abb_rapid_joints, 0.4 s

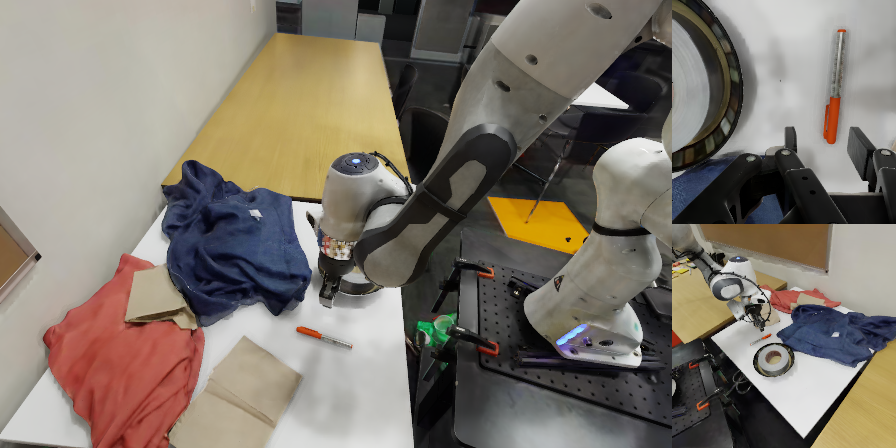R joints 30 24 -14 -137 19 162 -3, 488 107 129, 3 0 -100, -2 100 0, 42. Camera 404 521 734, 16 -72 -68, -95 -29 9
MoveAbsJ [29.6,23.8,-14.3,-137.5,18.5,162.2,-3.5], vmax, fine, tool0;
g_MoveTo 42.1;

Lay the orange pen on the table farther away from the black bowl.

MoveAbsJ [32.0,25.2,-14.6,-135.3,17.8,160.0,0.2], vmax, fine, tool0;
g_MoveTo 37.6;
